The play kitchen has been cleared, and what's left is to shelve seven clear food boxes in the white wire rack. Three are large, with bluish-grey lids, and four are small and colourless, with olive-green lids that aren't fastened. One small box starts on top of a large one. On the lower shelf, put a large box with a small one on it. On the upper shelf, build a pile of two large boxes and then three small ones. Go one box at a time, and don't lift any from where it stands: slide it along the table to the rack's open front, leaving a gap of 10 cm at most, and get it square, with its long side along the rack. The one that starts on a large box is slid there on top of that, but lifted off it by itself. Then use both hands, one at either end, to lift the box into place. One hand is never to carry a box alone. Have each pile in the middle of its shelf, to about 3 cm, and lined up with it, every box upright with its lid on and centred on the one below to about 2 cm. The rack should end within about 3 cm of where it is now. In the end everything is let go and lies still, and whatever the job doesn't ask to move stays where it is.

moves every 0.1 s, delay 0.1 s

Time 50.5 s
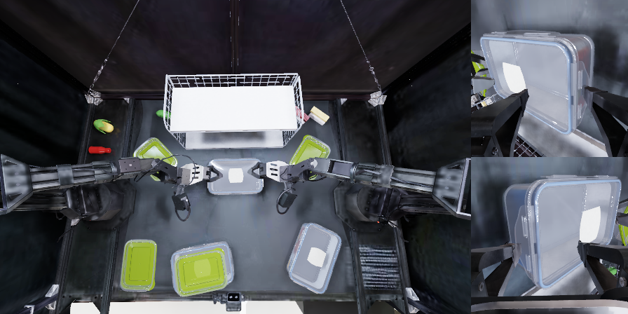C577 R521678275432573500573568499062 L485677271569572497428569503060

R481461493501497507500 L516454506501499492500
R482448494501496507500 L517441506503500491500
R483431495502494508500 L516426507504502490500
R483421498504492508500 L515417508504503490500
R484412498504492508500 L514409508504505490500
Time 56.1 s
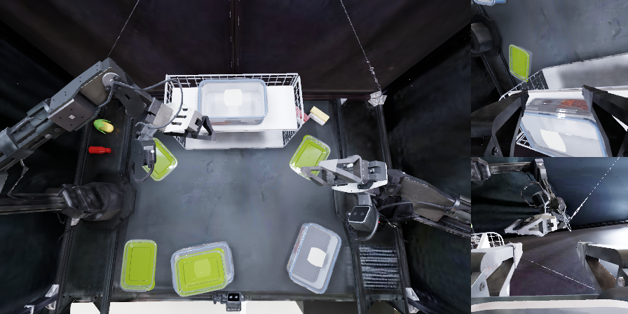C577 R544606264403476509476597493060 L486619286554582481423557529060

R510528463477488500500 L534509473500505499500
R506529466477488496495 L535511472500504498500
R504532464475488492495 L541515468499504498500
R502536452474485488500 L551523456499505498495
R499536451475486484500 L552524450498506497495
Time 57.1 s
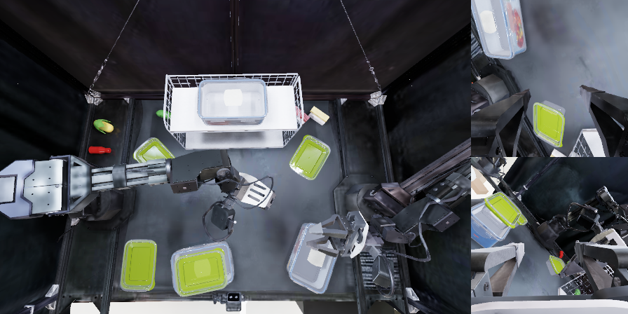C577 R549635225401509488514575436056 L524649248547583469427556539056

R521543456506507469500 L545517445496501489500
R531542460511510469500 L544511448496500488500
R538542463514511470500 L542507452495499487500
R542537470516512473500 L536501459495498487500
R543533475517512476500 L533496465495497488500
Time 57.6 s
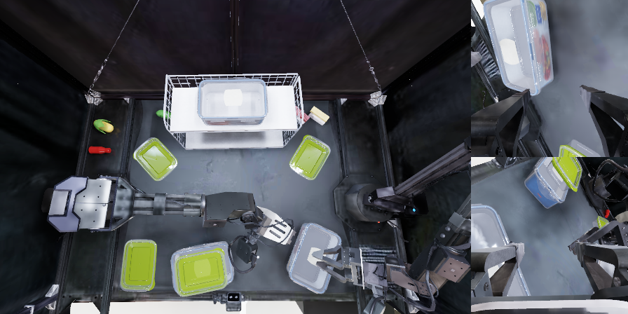C577 R561654209415553506540571442056 L540664225554576465434565538056

R540526481516511480500 L528490473496497489500
R537521483515509483500 L525486477496497489500
R535517485513508485500 L522484482496497489500
R533515487512507486500 L521482485496497490500
R525511489509505490500 L517479488496498491500
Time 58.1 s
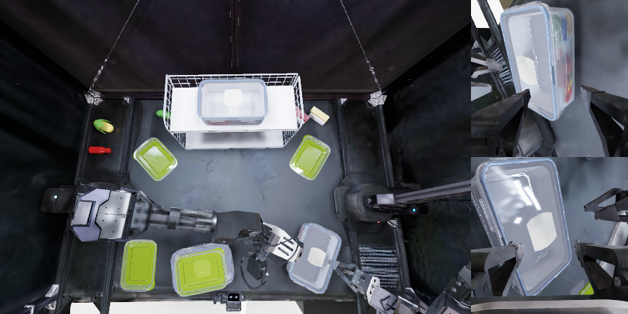C577 R578666202437570534553570452056 L549669214562569463440572534056

R518507491507504493500 L514479491497498492500
R509502492503502497500 L511477497498498493500
R504499493 L509476498498499494500
R501498494 L507477499498499495500
R500498495 L507477500498499495500
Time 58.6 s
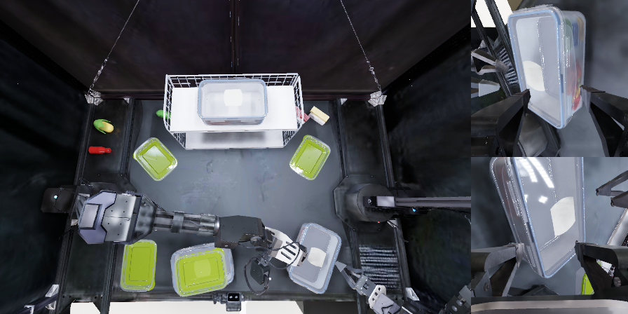C577 R584669201446572543556569455056 L551669211565566463442575532056

R500498495 L506476500498499495500
R500497494 L506476501499499495500
R500497495 L506477501499499495500
R500498495 L506476501499499495500
R500498495 L506476500499499495500
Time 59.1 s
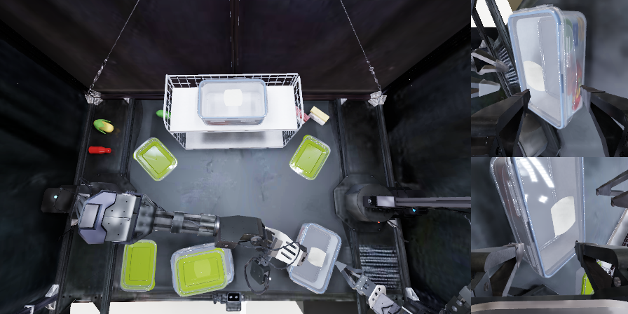C577 R584669201446572543556569455056 L551669211565566463442575532056

R500498495 L506476500498499495500
R499497494 L506477500498499496500
R499498494 L506476500498499495500
R500498495 L506476500499499495500
R499498496 L506477500499499495500
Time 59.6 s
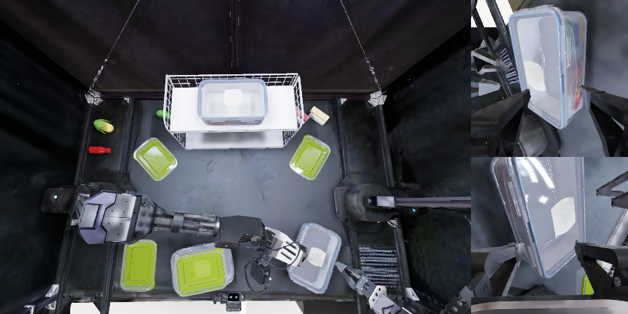C577 R584669201446572543556569455056 L551669211565566463442575532056

R500498496 L506477501498499496500
R499498496 L506477501498499496500
R499498496 L506477501498499495500
R499498496 L507477501498498495500
R500498496 L506478501499499496500
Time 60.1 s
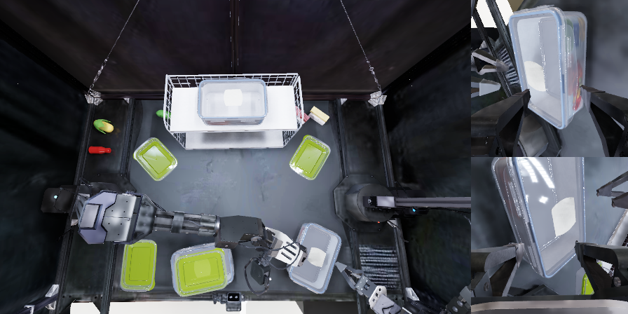C577 R584669201446572543556569455056 L551669211565566463442575532056

R499498496 L505478502499499496500
R499498497 L506477501498499495500
R499499498 L506477501498498495500
R499499498 L506478502499499496500
R500499497 L505478501499499496500
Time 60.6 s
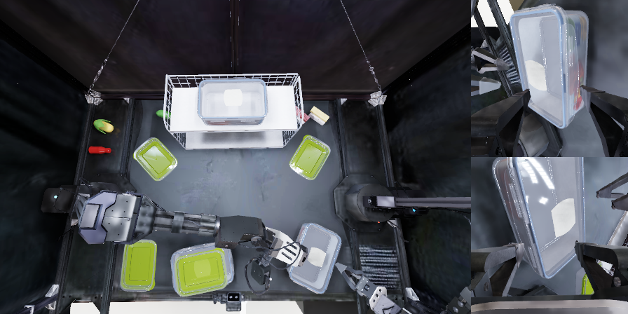C577 R584669200445572542556569455056 L552669211565566463443575532056

R500499498 L505478501498499496500
R499499498 L506477501498499495500
R499499498 L506476501498498495500
R499499498 L505478502499499495500
R500499498 L505478501499499496500
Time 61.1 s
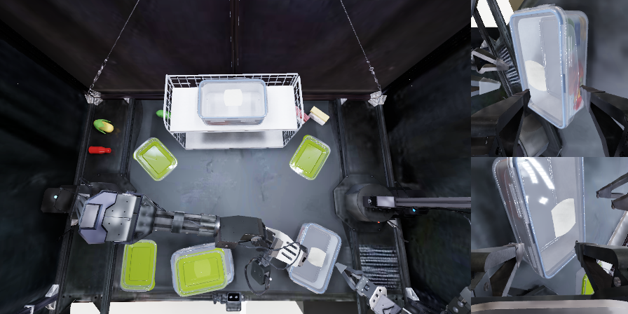C577 R584669200445572542556569455056 L552669211565566463442575532056

R499499498 L505478501499499496500
R500499498 L505479501498499496500
R500499498 L505477501498499495500
R500499498 L505477500498499495500
L505478501499499496500
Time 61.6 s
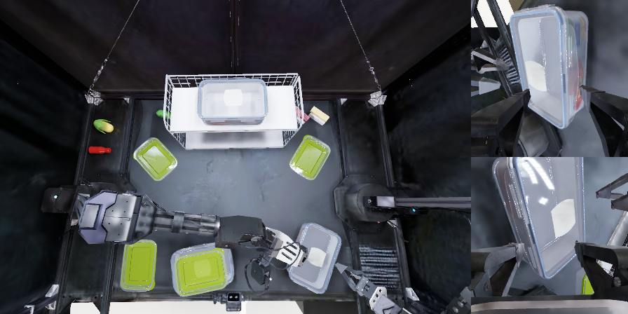C577 R584669200445572542556569455056 L552669210565566463442575532056

L505478502499499496500
L505478501498499496500
L505477500498499496500
L505477502498498496500
L505478502499498496500
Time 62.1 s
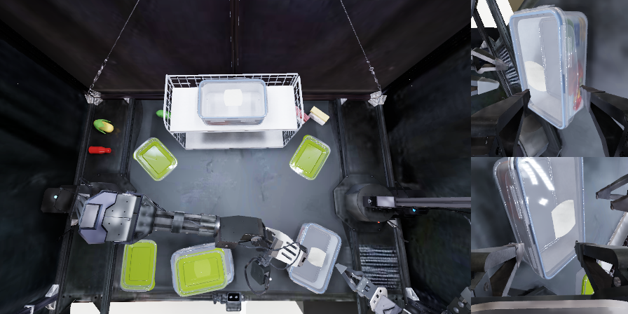C577 R584668200445572542556569455056 L551669210565566463442575532056

R499505502 L506484502499498496500
R499512505501501500500 L507489501499498496500
R497521507 L510495500498497496500
R496528510 L513497499498497495500
R492524511 L517493497498497495500
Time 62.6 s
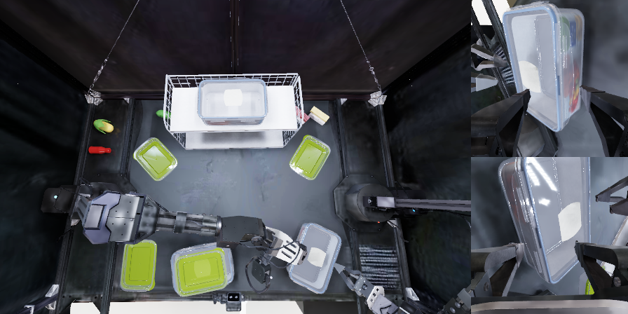C577 R583672199445572541557569455056 L552673211565567464441575531056

R488518513 L521487495499498495500
R486509514 L520480493499498495500
R486504513 L519475493498499495500
R488500512 L515472492498500494500
R490499512 L513470493498500494500
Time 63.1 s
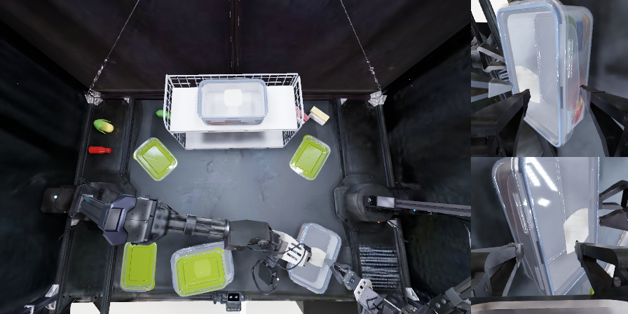C577 R579677201444572542556569455056 L557677209566566465441575530056

R490499513501503501500 L509467492498500493500
R488498515501504502500 L507465492498500493500
R482498521502505502500 L503461498498500492500
R476497525502507502500 L500454504497500492500
R466497536503509502500 L490459515498501493500
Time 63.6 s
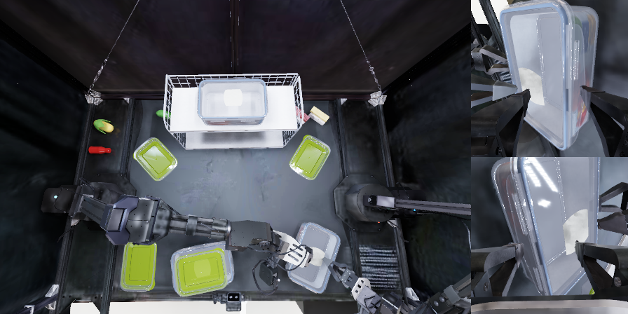C577 R578677202445573541557569455056 L557677208565567464441575531056

R459497544503511503500 L484460524498501494500
R452497551503513503500 L478463531498500494500
R448497555504514503500 L474465535498500494500
R444496557503515503500 L472467536497499494500
R443495557503515503500 L472469534497498494500
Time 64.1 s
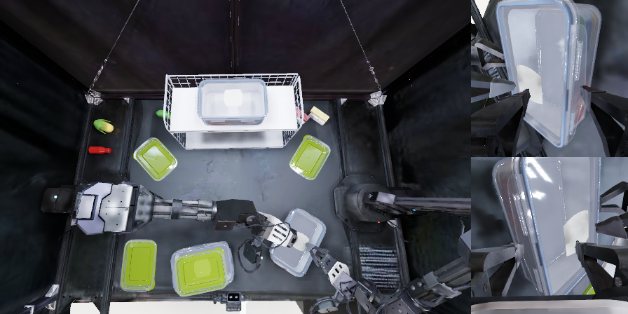C577 R563678214450573547552569449057 L545677224562569463441572535057

R444496559503514503500 L472471531496496493500
R444495559503514503500 L471473527496496493500
R445495560504515503500 L471474523494494493500
R446495561504516502500 L471477522494492492500
R446494563504517502500 L472477520493490491500
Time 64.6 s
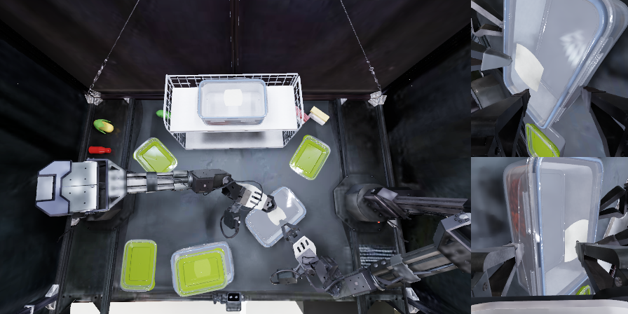C577 R542678231458572555542570442057 L530677248567567469440574530057

R448494565503518502500 L474478519493488490500
R453494563503517502500 L478480515493487490500
R458494561503517502500 L482481511493486490500
R470494552503514501500 L490481497494491491500
R480494545503511501500 L496481487495496493500
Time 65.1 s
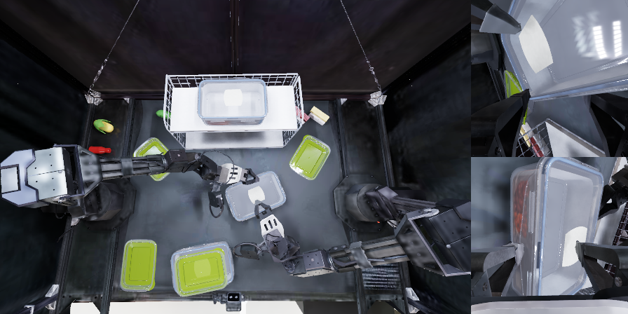C577 R523678246467571562531571436057 L517677269579559484442581513057

R491494537503509501500 L502482477496501494500
R497493533503508501500 L505482472497504495500
R499494532503507501500 L506482469498505495500
R500494532503507500500 L506481469498506496500
R500494531503507500500 L507482469498506496500
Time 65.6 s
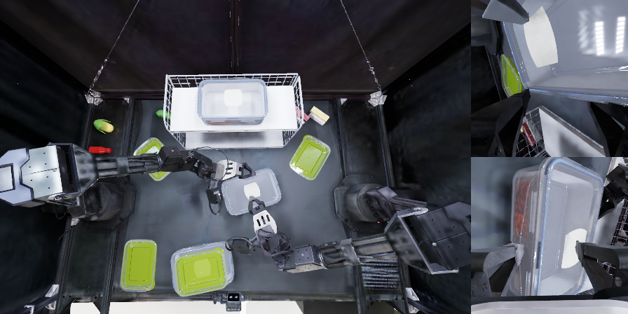C577 R519678248469571563529571436057 L516677272581557489443582507057

R500494531503507501500 L507482468498507496500
R500494531503507501500 L507481468498506495500
R500493531503507501500 L507482469498506496500
R502495530502507500500 L506481475499505496500
R505497529502507499500 L505482482499504496500
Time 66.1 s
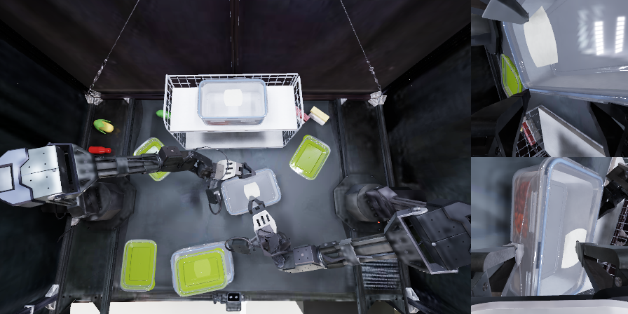C577 R519678248469571564529571436057 L515677272581557489443582507056

R507497517501505500500 L504480497500501496500
R509497505500503500500 L502480512500499496500
R511493494500503501500 L496475521499496495500
R512490483499503503500 L491472530499493494500
R516485477498503507500 L483461531496484491500
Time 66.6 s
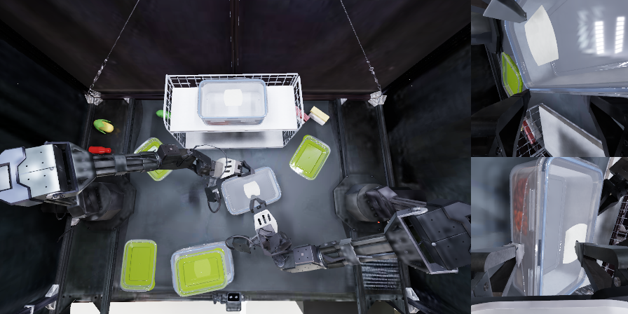C577 R520678249471570565528571436056 L515676274581557488443582507056

R518480477497503510500 L477454525494477488500
R521477483496505513500 L474449510488472486500
R523476486496506515500 L473450498483470486500
R524477490495506517500 L478456483478472486500
R524479493495505518500 L484463475476476487500
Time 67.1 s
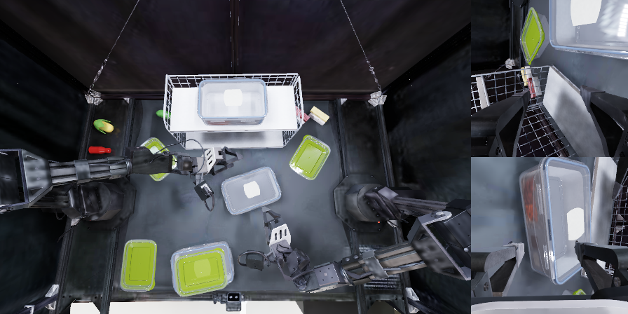C577 R528670238463567564510572431056 L504660281589544512459588477056

R517486498497503512500 L490475481481483490500
R516490500497504512500 L498475477478484489500
R518490502495505515500 L504471472475482486500
R514492501496503511500 L505475475480487488500
R513494503496503512500 L510478471478485489500
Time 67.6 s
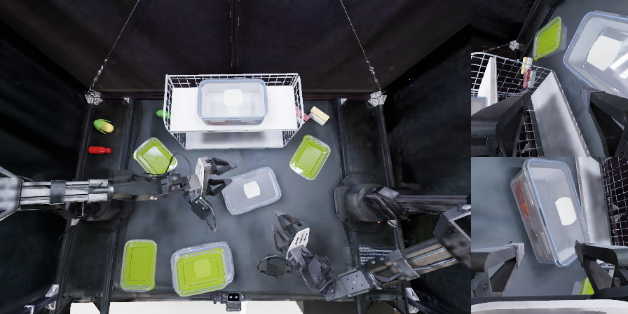C577 R535665236453562563490567427056 L502652268590537522481580442056

R514496506495505515500 L516477470474481488500
R514497508494505517500 L522478461470476487500
R513499509494505517500 L522485459470474489500
R511503511494505515500 L517493467472471492500
R509506511495504514500 L514499472474469495500
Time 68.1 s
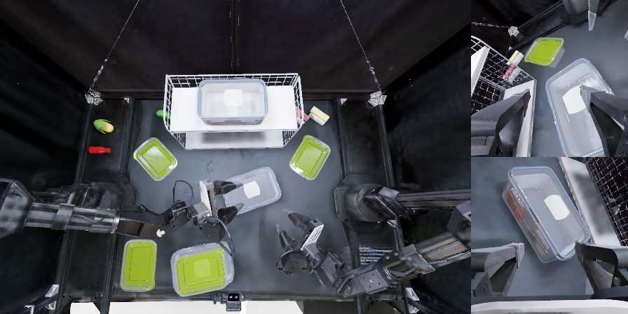C577 R539664237444555562469555423056 L509648253586536536514551415056

R506509513495504513500 L509508475476468498504
R505511514495504511500 L504514476478467501500
R505513515496504509500 L499519478480466503500
R505515517497505508500 L495522480481465505500
R505517519497505507500 L491524483483466506500
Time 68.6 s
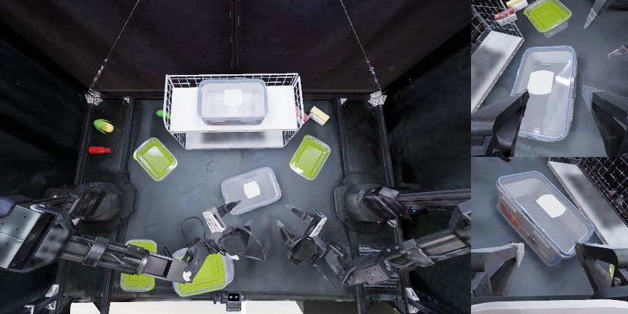C577 R541667240437549561455540420056 L510657242560554559556525421059

R505518519497505506500 L489524485484466507500
R505517519497505504500 L489520490487468507500
R505516517498505503500 L489518492489470507500
R505515516498504502500 L491513496491475506500
R506515515499504501500 L493508498492478505500
